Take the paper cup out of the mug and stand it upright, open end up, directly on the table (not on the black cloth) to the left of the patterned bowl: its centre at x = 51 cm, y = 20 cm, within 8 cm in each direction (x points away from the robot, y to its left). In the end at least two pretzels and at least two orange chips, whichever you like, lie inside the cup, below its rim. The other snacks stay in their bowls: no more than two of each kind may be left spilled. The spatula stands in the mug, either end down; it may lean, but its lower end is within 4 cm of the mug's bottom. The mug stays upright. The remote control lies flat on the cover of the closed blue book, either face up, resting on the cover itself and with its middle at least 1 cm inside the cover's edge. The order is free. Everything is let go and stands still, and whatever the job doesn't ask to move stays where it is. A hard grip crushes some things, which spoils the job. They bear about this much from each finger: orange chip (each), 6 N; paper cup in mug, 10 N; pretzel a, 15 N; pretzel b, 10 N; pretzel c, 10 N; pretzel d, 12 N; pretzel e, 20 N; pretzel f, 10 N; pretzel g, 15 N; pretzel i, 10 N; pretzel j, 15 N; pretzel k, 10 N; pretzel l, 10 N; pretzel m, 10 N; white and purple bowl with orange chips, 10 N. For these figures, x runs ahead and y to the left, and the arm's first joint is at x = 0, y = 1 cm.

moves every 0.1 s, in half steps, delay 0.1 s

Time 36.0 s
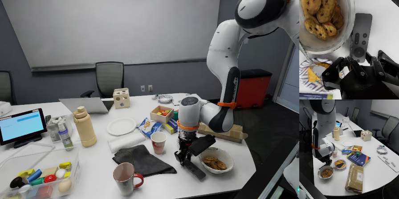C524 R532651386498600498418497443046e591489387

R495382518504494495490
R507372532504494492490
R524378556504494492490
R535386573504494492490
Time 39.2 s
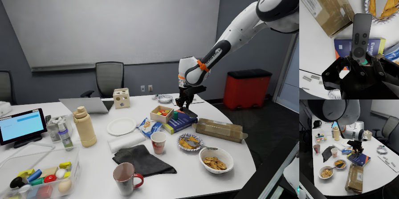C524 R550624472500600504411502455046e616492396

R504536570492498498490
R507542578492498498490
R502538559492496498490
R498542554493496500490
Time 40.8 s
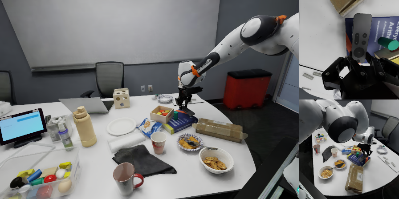C524 R553635494500600503410501456046e613511406

R500514500492496498490
R501512497492496498490
R501512497494496499490
R501512494494496499490
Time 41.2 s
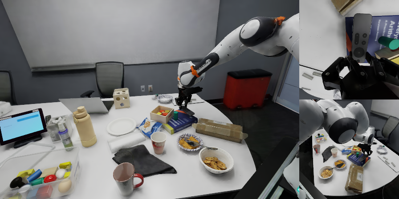C524 R553635495500600503410501456046e613512407

R501512494494496499490
R501512494494496499490
R501512494494496499490
R501512494494496499490
R502510496494496499490
R502508499
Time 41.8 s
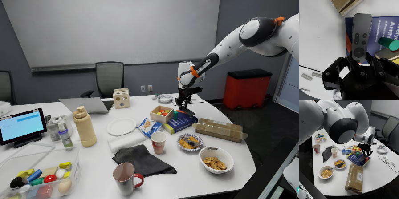C524 R553636494500600501411501455046e612513407

hold
hold
hold
hold
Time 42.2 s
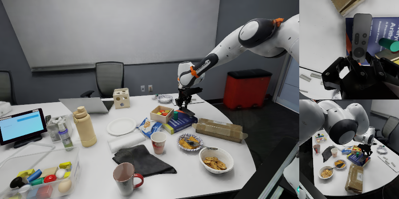C524 R553636494500600501411500454046e612513407

hold
hold
hold
hold
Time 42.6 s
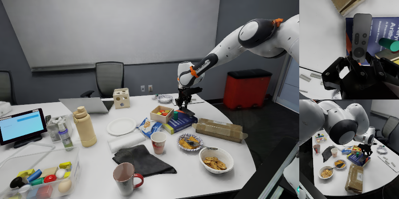C524 R553636494500600500411500454046e612514407

R500506500
R500512500
R500524500
R498532501
R497532502
R496530505
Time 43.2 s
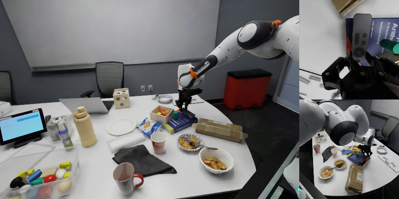C524 R554640493501600499411501454046e611516408

R495526506
R496522508
R494516509
R494516509
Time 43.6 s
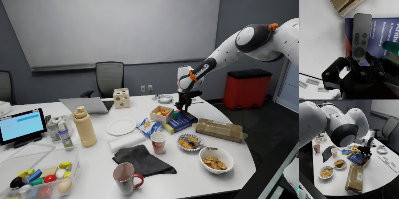C524 R554644493502600498411501454046e611518408

R494516509
R494516509
R494514509
R495510511
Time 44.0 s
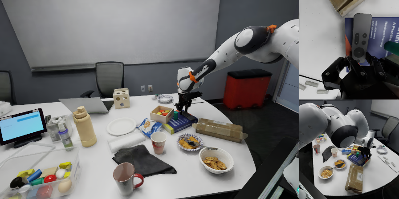C524 R554646493502600498411501454046e610519408

R495506511
R495502511
R494502509
R494502509
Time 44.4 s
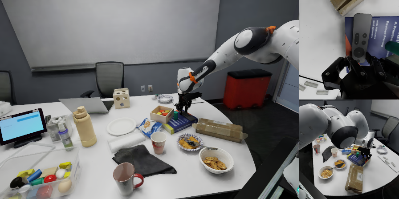C524 R554646493501600499411501454046e610520409

R496502505
hold
hold
hold
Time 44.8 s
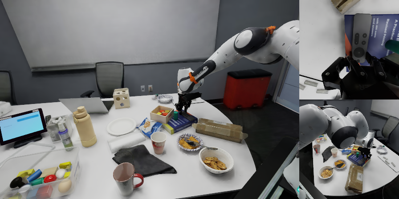C524 R553646494500600500411500454046e610520409

hold
hold
hold
hold
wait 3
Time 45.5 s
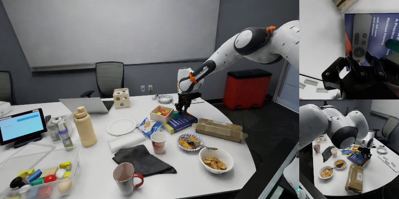C524 R553646494500600500411500454046e610520409

R502502496500500500514
R503502498499500498512
R503500498499500498512
R502500499500500500507
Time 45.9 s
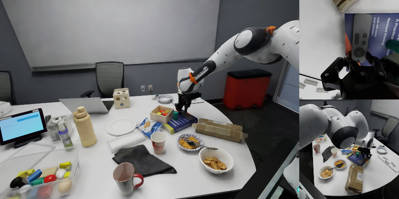C524 R553646494501600500411501453058e610520409

hold
hold
hold
hold
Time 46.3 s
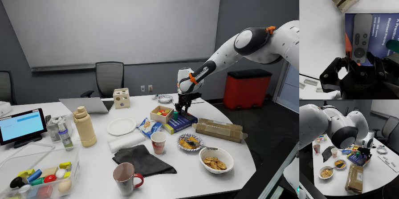C524 R553646494500600501412501453058e610520408

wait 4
R501496497
R501480497
R502464496
R504434495
R505408489
R503402459496500501474
R503404427494500499474
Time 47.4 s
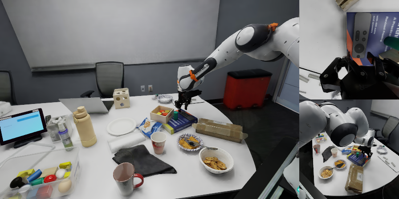C524 R553638496500600504412501453055e611514407

R504426396492498498477
R502446380493500497487
R502460375494500499500
R504470403
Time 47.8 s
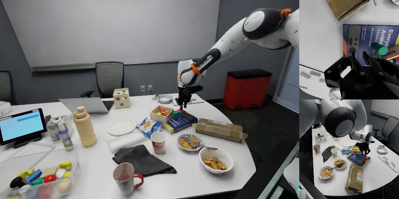C524 R552630484501600502413501450032e613503403

R503470406
R502468404499502503500
R496466396
R499468413
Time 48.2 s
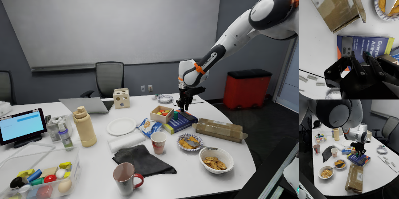C524 R551628472500600501414501449032e614495398

R501466412500502500500
R499464411
R497464400501500502500
R498468419
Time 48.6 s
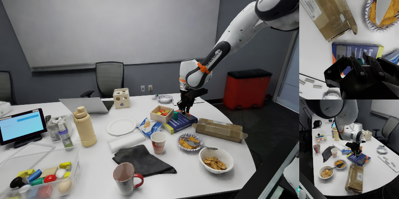C524 R550626459500600501415501447032e614487393

R504470417
R507472415
R508474405501502502500
R506476423
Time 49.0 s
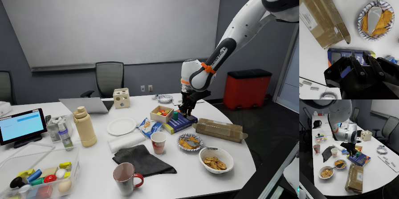C524 R550625447500600501416501446032e614481387

R509478421
R512478419501502502500
R514482408
R511480427501502502500
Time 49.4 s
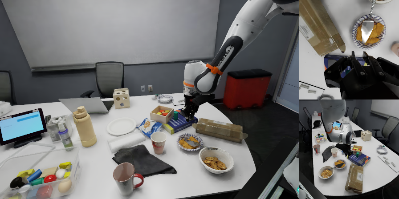C524 R552625435500600501417500445032e613477382

R512480426501502502500
R513480423503500501500
R513482413
R510482430
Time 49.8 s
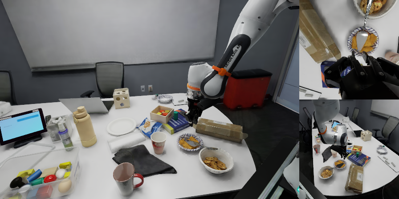C524 R554625423499600500418499443032e613473377

R513488430503502501500
R514492435
R512498436504502499500
R507494457
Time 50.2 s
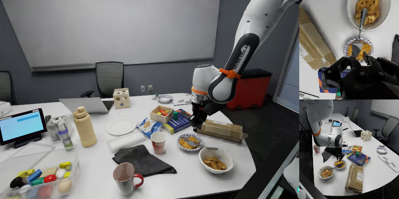C524 R556626412499600499418498443032e612470372

R507500471
R509504484
R509510489
R509510492
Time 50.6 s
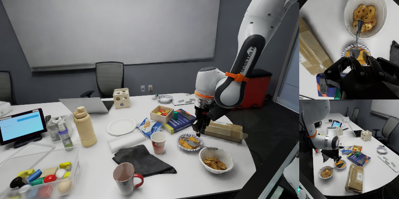C524 R558628407499600500418500442032e611469371

R503510493
R498506497
R496508498
R494510499
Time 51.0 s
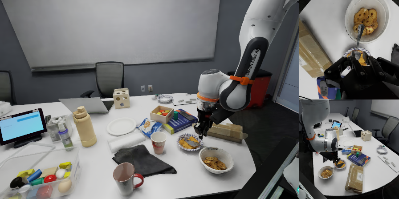C524 R560630404500600501418500442032e610469371

R496512498
R494512499
R491508501
R489506505
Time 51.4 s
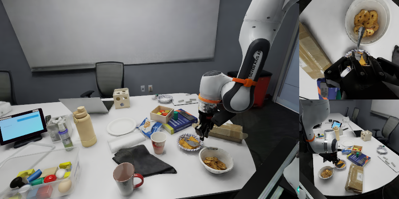C524 R561631403500600501418501442032e609469371

R488504508
R488502508
R488502508
R488502508
R488502508
R488502508
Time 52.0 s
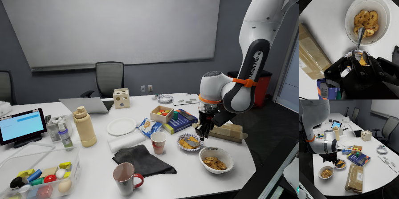C524 R561631403500600502418501443032e609470371

R488502508
R488502508
R491502508
R495502506
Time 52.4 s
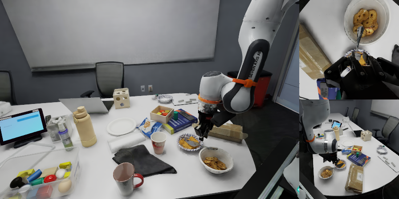C524 R560631404499600502418500443032e609470371

R498502504
hold
hold
hold
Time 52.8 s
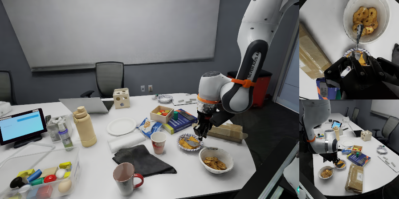C524 R560632404499600502418500443032e608470372

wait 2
R503506501
R503514501
R503530501
R500542500497498499500
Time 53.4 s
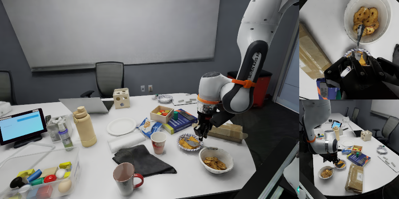C524 R561633404500600502418502443032e608471373

R496536498
R493538500
R491538501
R491534501
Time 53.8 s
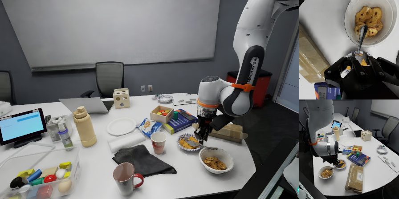C524 R561638404501600501418502442032e605475377

R493532500
R491526501
R491524501
R491522501
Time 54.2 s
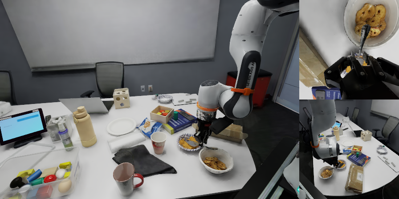C524 R561642404501600501418502442032e602478380

R493516500
R493514500
R493514500
R493510500
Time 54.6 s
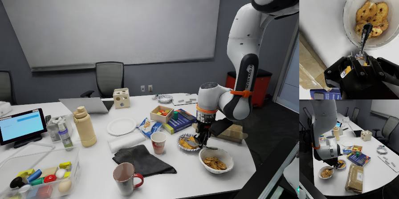C524 R561645404501600501418502442032e600480381

R493506500
R493504500
R494500499
R494500499
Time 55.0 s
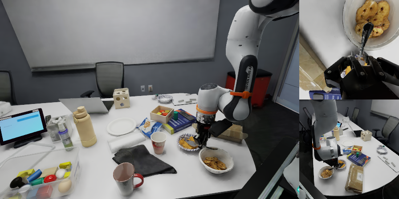C524 R561646404501600501418502442032e599480382

R494500499
R494500499
R494500499
R494500499
R497500499
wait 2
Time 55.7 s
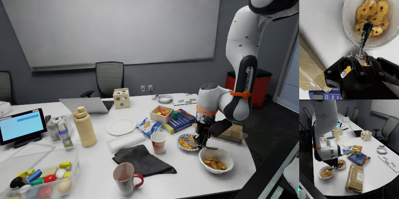C524 R560646404500600501418501442032e599481382

hold
hold
R499500498501500502468
R499500498500500500468
R500500500500502500470
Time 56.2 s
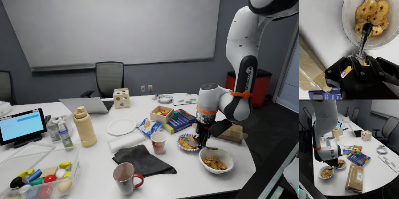C524 R560646404499600501418500442020e599481382

R500500500500502500480
R500498500500500500490
R500498500500500500493
R500498500500500500493
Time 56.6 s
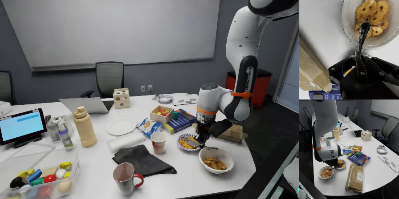C524 R560646404499600501418500443007e599481382

R500498500500500500493
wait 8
R500492500
R499484498
R501466497
R502448496
R508432487499504498493
R515422475498508494493
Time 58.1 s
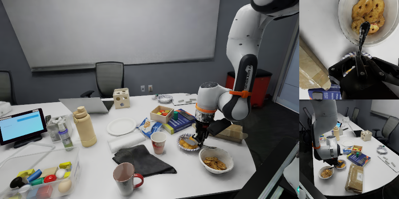C524 R557642404497600501417498445007e601478380

R511422456496518491493
R506428442493526490493
R501434427492534488493
R499440421489538488493
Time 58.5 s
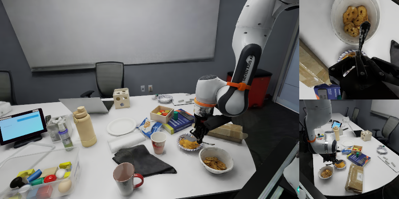C524 R553633398497600497410496457007e606472373

R498446419489542488493
R498450423489544488493
R500454430490546490493
R504458434489548491493
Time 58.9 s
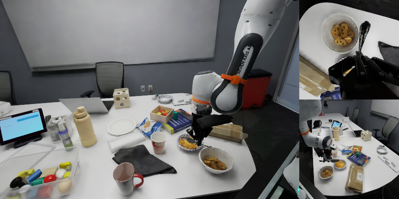C524 R548626387498599490403496478007e606467364

R506464442488548493493
R510468447488548493493
R512472450488548493493
R509472450488546493493
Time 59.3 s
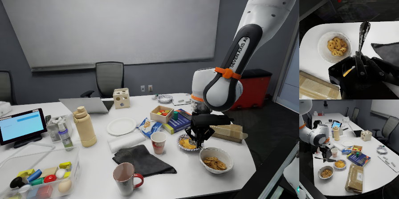C524 R546622378494598483400495504007e606463356

R508472451488546493493
R506472452487544495493
R507474454487542495493
R507474457487542495493
